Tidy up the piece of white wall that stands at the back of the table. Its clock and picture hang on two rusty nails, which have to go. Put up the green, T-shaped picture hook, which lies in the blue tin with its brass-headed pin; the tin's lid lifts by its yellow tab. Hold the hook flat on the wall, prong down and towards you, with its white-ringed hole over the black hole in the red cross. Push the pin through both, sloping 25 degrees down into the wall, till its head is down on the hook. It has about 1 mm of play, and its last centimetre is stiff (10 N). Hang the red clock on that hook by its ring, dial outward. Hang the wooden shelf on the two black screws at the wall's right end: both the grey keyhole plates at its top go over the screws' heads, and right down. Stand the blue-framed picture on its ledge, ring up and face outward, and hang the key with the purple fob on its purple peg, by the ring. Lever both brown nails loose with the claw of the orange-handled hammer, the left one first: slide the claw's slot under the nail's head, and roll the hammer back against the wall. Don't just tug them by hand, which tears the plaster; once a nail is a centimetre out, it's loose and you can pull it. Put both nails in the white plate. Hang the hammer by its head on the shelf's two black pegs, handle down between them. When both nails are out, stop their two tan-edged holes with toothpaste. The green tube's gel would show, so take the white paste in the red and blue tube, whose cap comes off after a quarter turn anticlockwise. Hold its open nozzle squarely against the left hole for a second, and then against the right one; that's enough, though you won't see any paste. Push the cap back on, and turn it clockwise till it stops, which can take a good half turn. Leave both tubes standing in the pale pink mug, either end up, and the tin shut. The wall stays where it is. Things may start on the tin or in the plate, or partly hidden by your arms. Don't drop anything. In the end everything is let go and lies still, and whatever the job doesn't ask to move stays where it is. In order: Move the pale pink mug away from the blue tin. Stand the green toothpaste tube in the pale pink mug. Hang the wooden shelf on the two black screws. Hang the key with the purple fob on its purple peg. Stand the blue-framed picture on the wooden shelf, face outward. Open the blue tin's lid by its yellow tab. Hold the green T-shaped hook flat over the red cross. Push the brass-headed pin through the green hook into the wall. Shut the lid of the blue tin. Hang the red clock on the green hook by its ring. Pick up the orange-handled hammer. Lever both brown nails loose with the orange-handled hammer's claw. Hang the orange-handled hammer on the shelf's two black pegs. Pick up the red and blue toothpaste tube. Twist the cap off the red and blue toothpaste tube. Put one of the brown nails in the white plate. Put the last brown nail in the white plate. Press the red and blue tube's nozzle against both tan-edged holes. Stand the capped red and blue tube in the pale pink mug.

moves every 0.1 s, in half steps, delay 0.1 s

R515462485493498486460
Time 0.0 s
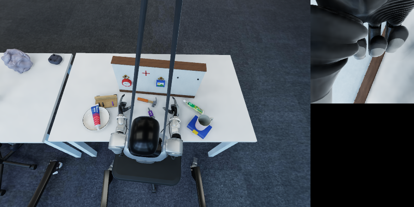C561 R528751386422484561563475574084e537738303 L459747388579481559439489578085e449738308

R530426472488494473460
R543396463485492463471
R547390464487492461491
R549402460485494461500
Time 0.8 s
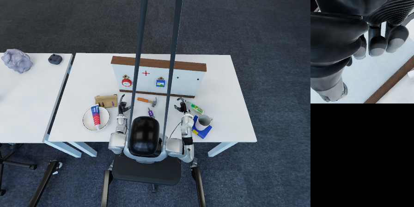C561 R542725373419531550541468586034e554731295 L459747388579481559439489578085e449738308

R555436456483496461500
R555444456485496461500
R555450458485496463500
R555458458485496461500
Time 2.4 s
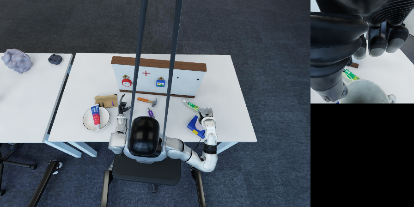C561 R574718344480598507497492600034e568708279 L459747388579481559439489578085e449738308

R538514477494500476500
R533510481496500480500
R529510484497502484500
R525508488499502486500
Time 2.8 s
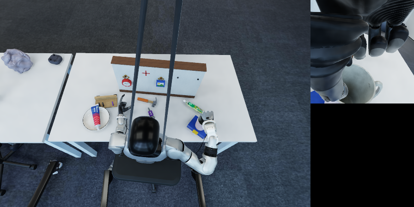C561 R578721340492600502493497600034e567709276 L459747388579481559439489578085e449738308

R523506490499504488500
R521504488499504490500
R521504488497502490500
R521506488497502490500
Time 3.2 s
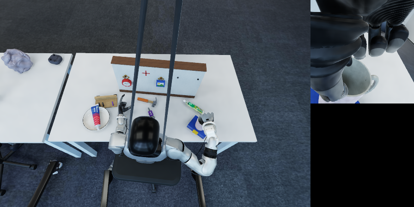C561 R580724339497600500492499600034e566710275 L459747388579481559439489578085e449738308

R519502491499504492500
R515498493500504496500
R512494495
R512494497
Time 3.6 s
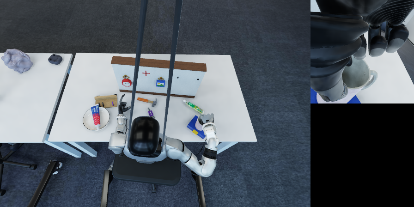C561 R581725338500600499492501600034e565710274 L459747388579481559439489578085e449738308

R512492497
R512492497
R510492497
R510492497
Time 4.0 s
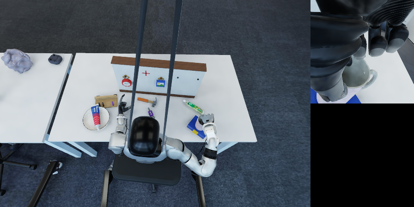C561 R581725338500600499492501600034e565710274 L459747388579481559439489578085e449738308

R510492497
R510492497
R510492497
R510492499
R506494500
R502496500
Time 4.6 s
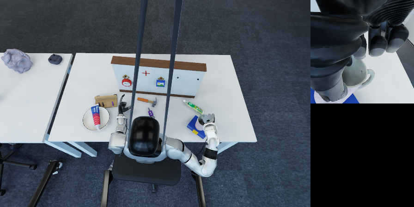C561 R582724338501600499493501600034e566709274 L459747388579481559439489578085e449738308

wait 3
R502506500
R502512500
R504518500
R504520500
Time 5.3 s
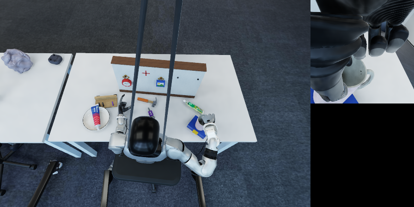C561 R582725338500600500493500600034e565710274 L459747388579481559439489578085e449738308

R504520500
R504518500
R502518500
R502520500
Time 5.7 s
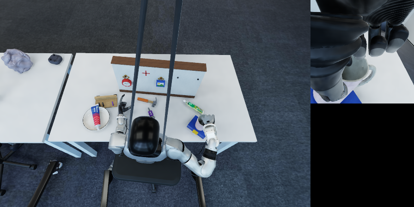C561 R583728338500600500493500600034e565711273 L459747388579481559439489578085e449738308

R502520500
R502520500500500498500
R502516502
R500518500
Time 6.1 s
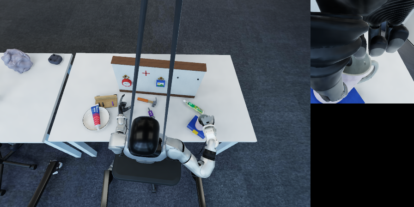C561 R583731338501600500494500600034e564712273 L459747388579481559439489578085e449738308

R500518502
R500520500
R500516500
R500510500
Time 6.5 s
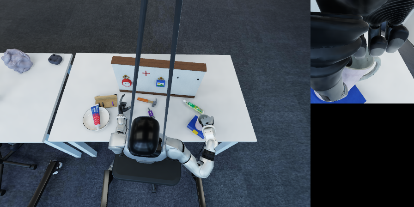C561 R583733338501600500494500600034e563713273 L459747388579481559439489578085e449738308

R498506500
R498504500
hold
hold
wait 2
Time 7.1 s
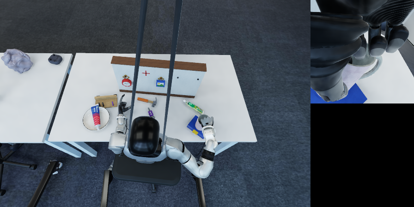C561 R583734338501600500494500600034e563714273 L459747388579481559439489578085e449738308

R498500502500500500467
R500500502500500500467
R500500500500500500492
hold
